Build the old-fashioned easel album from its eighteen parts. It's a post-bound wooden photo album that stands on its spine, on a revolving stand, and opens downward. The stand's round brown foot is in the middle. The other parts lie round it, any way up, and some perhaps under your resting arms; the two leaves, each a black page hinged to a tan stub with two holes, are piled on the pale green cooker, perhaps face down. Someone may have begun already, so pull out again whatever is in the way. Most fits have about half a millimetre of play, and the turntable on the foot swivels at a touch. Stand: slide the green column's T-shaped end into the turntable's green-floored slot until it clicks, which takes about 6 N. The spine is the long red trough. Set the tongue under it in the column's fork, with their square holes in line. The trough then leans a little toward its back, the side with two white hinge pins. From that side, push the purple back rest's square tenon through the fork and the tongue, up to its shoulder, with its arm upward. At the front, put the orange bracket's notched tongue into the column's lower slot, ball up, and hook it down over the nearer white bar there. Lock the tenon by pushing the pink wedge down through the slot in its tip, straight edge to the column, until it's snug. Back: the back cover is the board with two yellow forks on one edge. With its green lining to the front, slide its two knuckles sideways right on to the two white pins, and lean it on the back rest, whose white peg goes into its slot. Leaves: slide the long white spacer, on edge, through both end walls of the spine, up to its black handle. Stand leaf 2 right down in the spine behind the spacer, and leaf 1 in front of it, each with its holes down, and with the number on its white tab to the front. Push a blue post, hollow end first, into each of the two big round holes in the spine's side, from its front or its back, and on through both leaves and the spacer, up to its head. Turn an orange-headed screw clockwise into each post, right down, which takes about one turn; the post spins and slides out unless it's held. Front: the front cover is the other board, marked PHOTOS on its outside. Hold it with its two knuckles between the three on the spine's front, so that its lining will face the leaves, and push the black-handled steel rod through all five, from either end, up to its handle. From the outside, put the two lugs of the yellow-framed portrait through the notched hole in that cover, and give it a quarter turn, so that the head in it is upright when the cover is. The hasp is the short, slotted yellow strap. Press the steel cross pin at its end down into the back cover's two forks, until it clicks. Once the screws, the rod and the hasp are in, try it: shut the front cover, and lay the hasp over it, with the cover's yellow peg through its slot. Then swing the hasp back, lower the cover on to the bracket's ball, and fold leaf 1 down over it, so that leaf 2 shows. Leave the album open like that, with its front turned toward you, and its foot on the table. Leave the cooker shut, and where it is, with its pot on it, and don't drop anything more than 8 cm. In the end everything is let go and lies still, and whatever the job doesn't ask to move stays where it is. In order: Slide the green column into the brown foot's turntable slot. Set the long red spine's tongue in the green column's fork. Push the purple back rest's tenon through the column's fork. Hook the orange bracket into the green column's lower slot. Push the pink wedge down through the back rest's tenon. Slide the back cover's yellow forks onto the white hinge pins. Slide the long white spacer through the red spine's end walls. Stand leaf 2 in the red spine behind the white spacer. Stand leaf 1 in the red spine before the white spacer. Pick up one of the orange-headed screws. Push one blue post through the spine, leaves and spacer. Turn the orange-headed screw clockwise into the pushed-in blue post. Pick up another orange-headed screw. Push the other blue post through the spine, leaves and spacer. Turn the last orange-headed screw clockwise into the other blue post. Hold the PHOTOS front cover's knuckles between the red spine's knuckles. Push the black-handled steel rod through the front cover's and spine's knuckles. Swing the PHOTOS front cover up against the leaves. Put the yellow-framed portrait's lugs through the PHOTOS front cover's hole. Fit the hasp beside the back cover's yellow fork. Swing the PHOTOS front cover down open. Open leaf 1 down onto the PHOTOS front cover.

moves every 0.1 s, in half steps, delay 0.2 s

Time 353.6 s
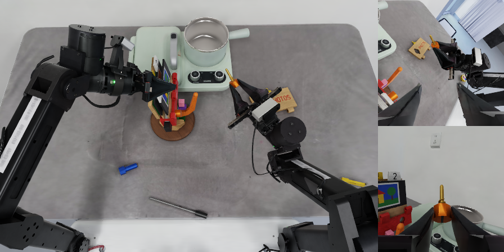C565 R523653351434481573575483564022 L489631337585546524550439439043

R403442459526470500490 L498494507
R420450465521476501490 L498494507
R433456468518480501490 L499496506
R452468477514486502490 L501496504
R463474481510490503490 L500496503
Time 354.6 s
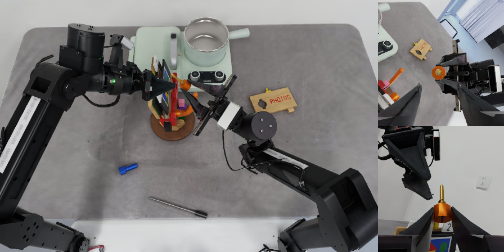C565 R496638339417467544554466577022 L489631338585546525551440438043

R500496503
R500496503
R500496503
hold
hold
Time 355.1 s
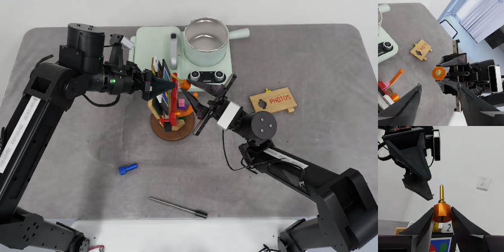C565 R496637339417466544554466577022 L489630338585546526551440438043

hold
hold
hold
L515508503
L529516508
L525518506
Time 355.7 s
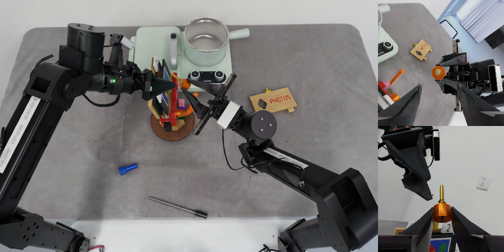C565 R496637340417466544554466577022 L490630338585546526551441437043

L520518507
L522516506499498498500
L524518505
L519516505
L514510505
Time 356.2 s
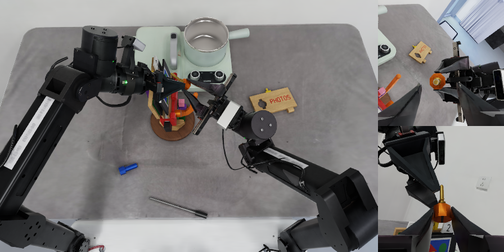C565 R496637340417466544554466577022 L495634339585545527551441437043

L512512503
L514512502
L517512502
L515514503
L508510501
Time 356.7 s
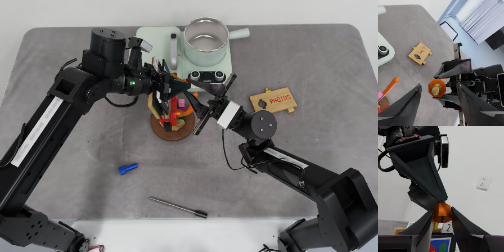C565 R496637340417466544554466577022 L499635340585545527551441437043

L503508500
L502506499
L502506499
L502506499
L502506499
L502506499
L502504499
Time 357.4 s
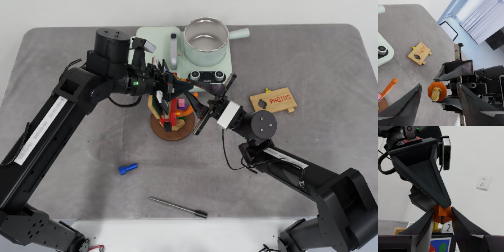C565 R496637340417466544554466577022 L499636341585545527551441437043

hold
hold
hold
L501502502500500500460
L501502502500500500460
L500500500500500500472
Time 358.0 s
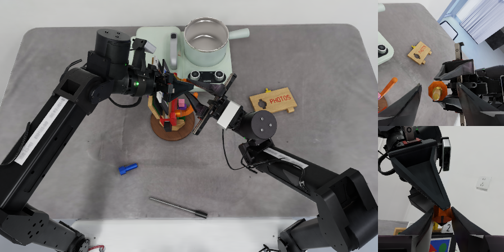C565 R496637340417466544554466577022 L499636341585545527551441438028

L502500499500500500479
L502500499500500500479
L502500499500500500479
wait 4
R500500500500500500521
R500500500500500500521
R500500500500500500516
hold
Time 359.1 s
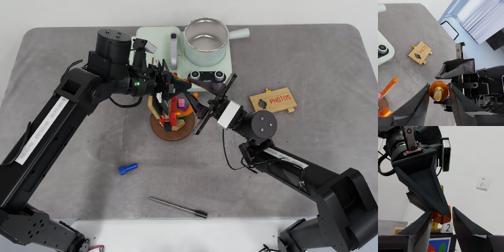C565 R496637340417466544554466577040 L500637340585546527551441438022

hold
hold
R523508487 L525492503491504489490
R546516475 L555488506484510479490
R580522459 L592482502472520466490
R601526450501498502500 L613476496463526458490
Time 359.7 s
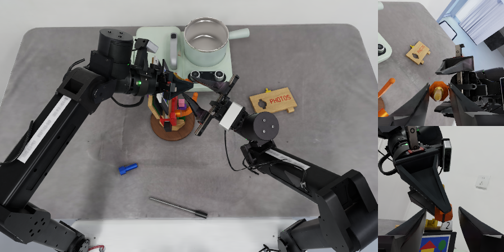C565 R501639338417467545555467577041 L504637341588542523547435440022

R605522452498498501500 L605476495465528461490
R600516456494498502500 L588474496470524468490
R591500478492506503500 L563480487477522477490
R580492489492510506500 L549490482481520485490
R556492495491506505500 L525492490490512490490
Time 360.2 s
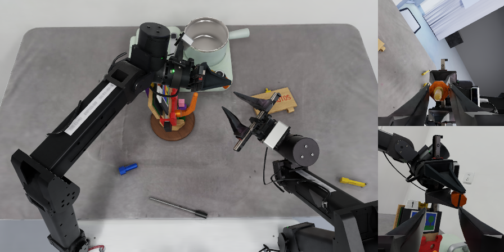C565 R527642331422465551561470573042 L526635340598521494517412456022

R542492498491504505500 L509494495496506495490
R519498498494502502500 L502494499
R504502499
R499504498
R499504498
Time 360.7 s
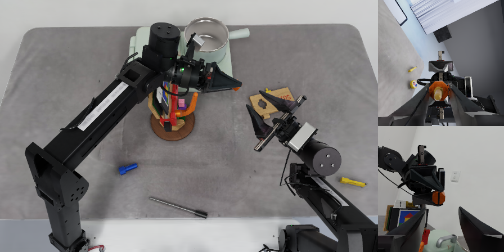C565 R537640331426465557566475571042 L529634339598517489511409460022

R499504498
R499504498
R497504500
R497504500
R499504498
R499504498
R499504498
R499504498
R499504498
R499504498
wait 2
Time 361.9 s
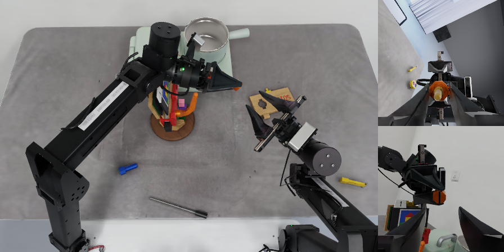C565 R537640331426465557566475571042 L529634339598517488511409460022

hold
R485494509
R472488516
R481488517
R486492518
R483490518
R483488518
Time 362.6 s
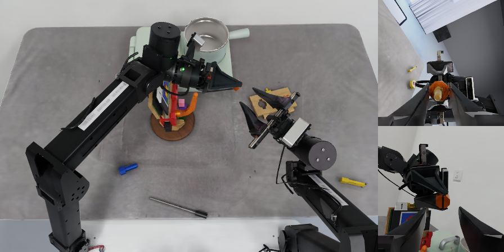C565 R532639333425466556565476572042 L529634339598517488511409460022

R487490515
R491494512
R493494510
R491492512
R489490511
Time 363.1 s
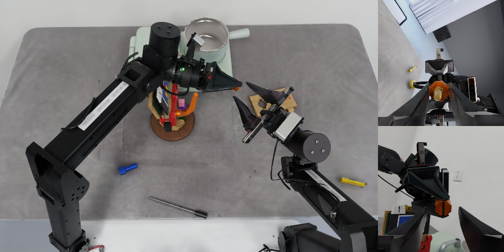C565 R529637336425466556565476572042 L529634339598517488511409460022

R490492510
R496494508
R499496506
R501496504
R501498504
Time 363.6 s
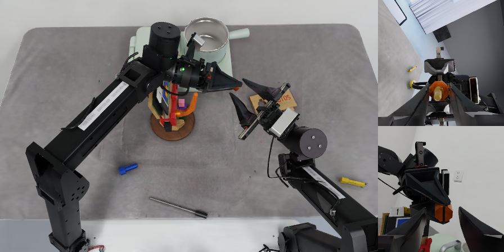C565 R527636337425466556565476572042 L529634339598517488511409460022

R502498503
R501496502
R501494502
R501494502
R501496502
R501496502
R501494502
R501494502
R501496502
R502492503504502502500
R502488503507504502500
R502488503506504501500
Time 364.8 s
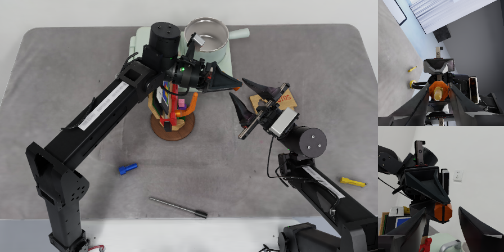C565 R527636337425466556565476572042 L529634339598517488511409460022

R501490502
R501494502
R501496502
R501496502
R501496502
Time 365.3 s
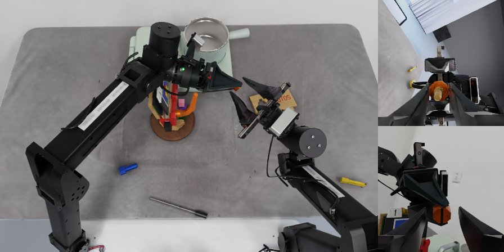C565 R527636338426465557566475571042 L529634339598517488511409460022

R501496502
R501494502
R501496502
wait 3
R500498500501500502460
R500498500501500502460
R500498500500500500473
R503498500500500500479
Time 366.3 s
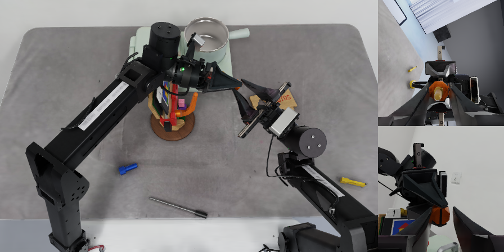C565 R527635338426464556566474571022 L529634339598517489511409459022

R503498500500500500479
R500498500500500500479
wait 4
L502500499500500500521
L502500499500500500521
L502500499500500500516
hold
hold
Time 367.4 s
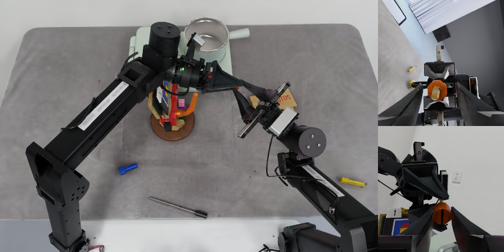C565 R527635338425465557566475571022 L529634339598517488510409459041

hold
L476494505500498500505
L453488508501498502505
L419484522510496500500
L400486531516492498500
L390500544538484496500
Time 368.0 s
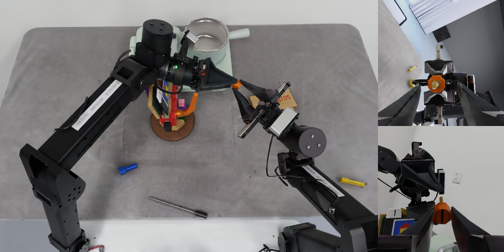C565 R527635338425465557566474571022 L522632340598517489511410458046

L386510552559480498500
L383516547570478502500
L378520538572476508500
L379530523568476516500
L379538513565476523500
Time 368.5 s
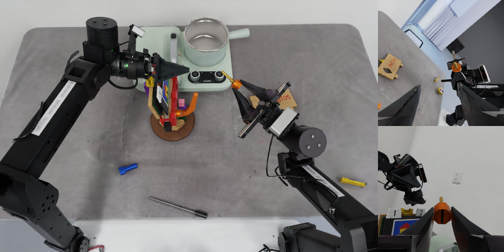C565 R527635338425465556566474571022 L490634350597517515522437425046

L382552497558480529500
L387564488552482531500
L396578476541486534500
L401584470535488536500
L411592460528492536500
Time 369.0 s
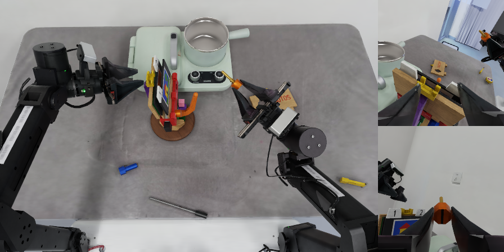C565 R527635338425465556566474571022 L465646348590525537543475413046

L419598454521494534500
L431604447513498533500
L438604442509500531500
L447606435504504528500
L454608430500506523500
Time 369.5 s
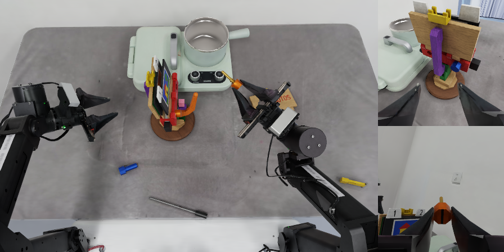C565 R527635338425465556566474571022 L446669337579541546550501413046

L466606423496508518500
L474604417495508516500
L485594418493508513500
L491586419489508509500
L498568428491508505500
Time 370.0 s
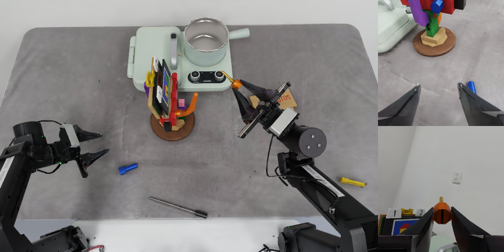C565 R527635338425465556566474571022 L438694320574553541545505411046

L503558435491506502500
L507540450493504500500
L507530457492504499500
L505516474494502499500
L505508484
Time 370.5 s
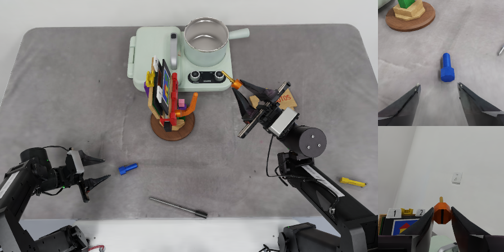C565 R527635338425465556566474571022 L438706307574557535541503409046

L503502490
L504502492
L504502492
L503502490
L503502490
L503500490
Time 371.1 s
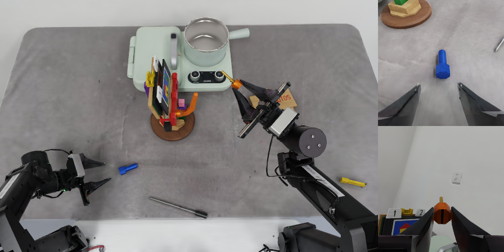C565 R527635338425465556566474571022 L438707306574557535541503409046

L504500489
L503500490
L504502492
L504502492
L504502492
L503502490
L518512497
L530522502
L521516501495498496500
L517514502495496496500
L521516501
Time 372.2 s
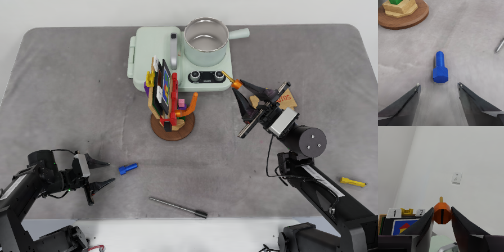C565 R527635338425465556566474571022 L441709307575557534540502409046

L521516501
L517514502
L512510499
L510510500
L512510499
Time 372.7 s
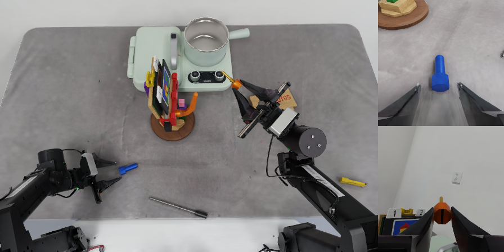C565 R527635338425465556566474571022 L445712309575556534541501409046

L512512499
L512512499
L508508497
L504504495
L501504492
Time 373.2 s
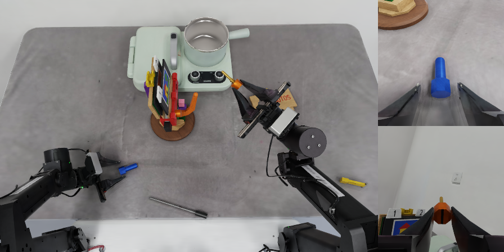C565 R527635338425464556566474571022 L448714310575556534541501409046

L501504492
L501502492
L501502492
L500502493
L501504492
L501504492
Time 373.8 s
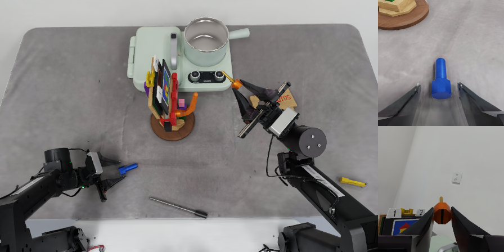C565 R527635338426464556566474571022 L448714310575556534541501409046

L501504492
L501502492
L501502494
L501504492
L501504492
L500504490
L500504490
L501504492
L501504492
L501502492
L501502492
L501504492
L501504492
L501504492
L501502492
L501502492
L501504492
L501504492
L501504492
L501502492
L501502492
L501504492496498498460
L501504492496498498460
L501502492496498498470
L501502492497500500477
L501502492497500500477
L501502492494498499477
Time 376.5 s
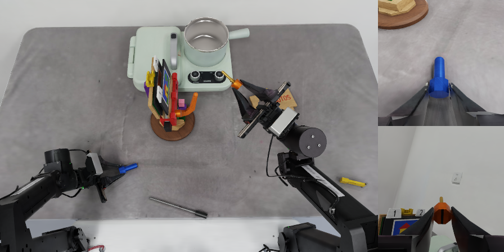C565 R527635338426464556566474571022 L448714310575556535541501409024

L501502492
L502502493
L502502493
L502502493
L502502493
L502502493
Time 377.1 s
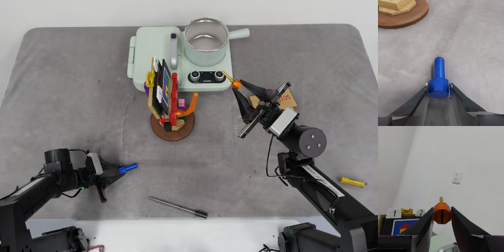C565 R527635338426464556566474571022 L448714310575557535542501409024

L501502492
L501502492
L501502492
L501502492
L501502492
L501502494
L502502496
hold
L500502497
hold
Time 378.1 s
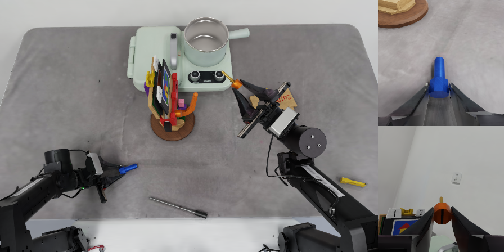C565 R527635338426464556566474571022 L448714309575557534542500409024

L500502497
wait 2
L500478497
L500454497
L504426525502506496490
L507414548502512493490
L510404568507522490490
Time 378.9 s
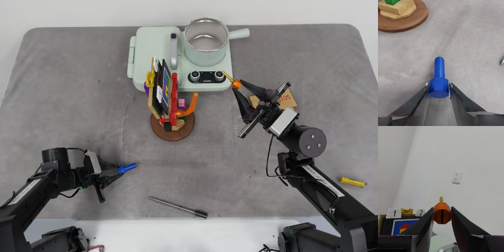C565 R527635338426464556566474571022 L447707310575557534542500409024

L513404573510528487490
L513412579515530486490
L512418581518530484490
L513434589518530481490
L515446595520530480490
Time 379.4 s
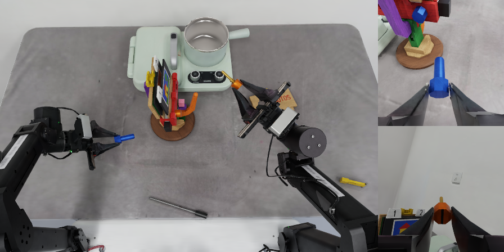C565 R527635338426464556566474571022 L448687331584549523524505403024

L522470597515526481490
L528484599513524480490
L541500590502518483490
L551510579496514485490
L556512560490510490490
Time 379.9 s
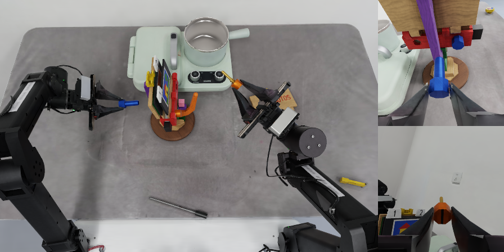C565 R527635338426464556566474571022 L452682355593536510506513401024

L555512546487508493490
L545506529485504494490
L536506520486502495490
L520502513492500496490
L511498504
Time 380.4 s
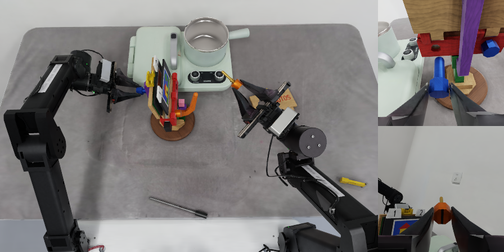C565 R527635338426464556566474571022 L463685366594533502500506400024

L504496502
L504496502
L504496502
L503496500
L503496500
L503496500
L504496502
L504496502
hold
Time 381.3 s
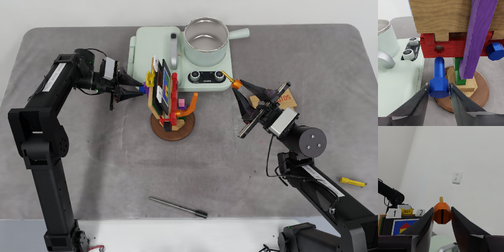C565 R527635338426464556566474571022 L464685367595532502500504400024

hold
hold
hold
hold
hold
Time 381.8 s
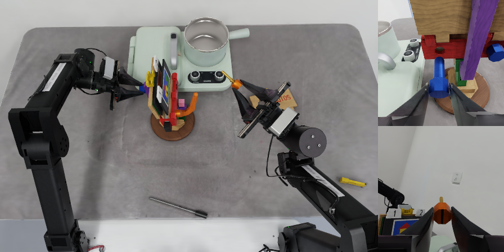C565 R527635338426464556566474571022 L464685367595532502500504400024

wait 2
L506500498
L512498499
L514498499
L513494500
L513494500
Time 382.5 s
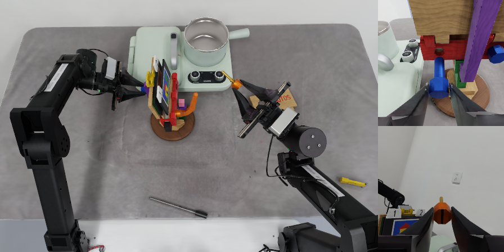C565 R527635338426464556566474571022 L466685367595531501500503400024

L510494500
L506496501
hold
hold
hold
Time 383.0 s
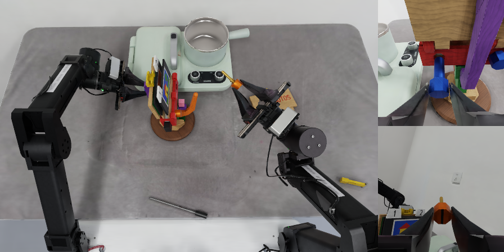C565 R527635338426464556566474571022 L469685367595531501500503400024

L499498498502498499490
L500498500
L500496503
hold
hold
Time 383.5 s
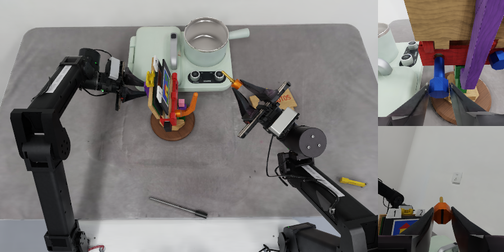C565 R527635338426464556566474571022 L469685367595531502501503400024

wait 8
L504498499502500499506
L510498500
L514500499
L516502498
L519502495
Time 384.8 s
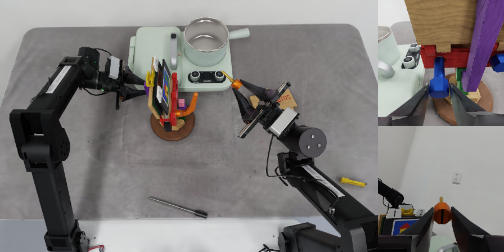C565 R527635338426464556566474571022 L470683367595530503501505400024

L516502495
L510502497
L506502498
L503502498
L503500498
